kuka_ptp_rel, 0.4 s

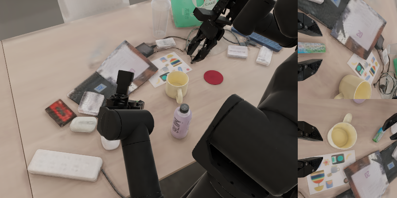R joints -24 -42 29 -129 30 70 89, 425 -156 143, 17 41 -90, 96 -28 6, 39. L joints -3 32 -12 -124 -5 58 -51, 441 150 65, 42 -56 -71, -80 -60 0, 56. Camera 1 441 786, 46 -39 -80, -64 -76 0

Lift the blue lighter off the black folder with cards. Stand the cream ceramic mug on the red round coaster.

R: PTP_REL {A1 -21.16, A2 8.72, A3 22.35, A4 15.50, A5 -4.36, A6 -3.75, A7 1.26}
R: GRIP(37.8)
L: PTP_REL {A1 0.00, A2 -0.04, A3 0.05, A4 -0.25, A5 -0.04, A6 0.24, A7 0.04}
L: GRIP(56.0)
